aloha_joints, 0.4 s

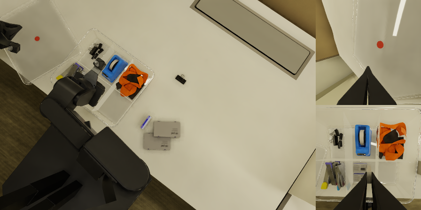R joints -52 7 85 -91 -55 -82 68, 434 22 88, 34 1 -94, 2 -100 -1, 9. L joints 7 -53 -21 92 -26 -35 -17, 431 412 53, 70 1 -71, -71 0 -70, 0. Camera 432 -232 832, 10 7 -99, 60 -80 0
[0.116, -0.925, -0.369, 1.603, -0.448, -0.604, -0.299, 0.00, -0.915, 0.115, 1.490, -1.583, -0.961, -1.423, 1.181, 0.09]

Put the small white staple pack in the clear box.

[0.116, -0.925, -0.369, 1.603, -0.448, -0.604, -0.299, 0.00, -0.865, 0.110, 1.453, -1.526, -0.960, -1.386, 1.138, 0.00]
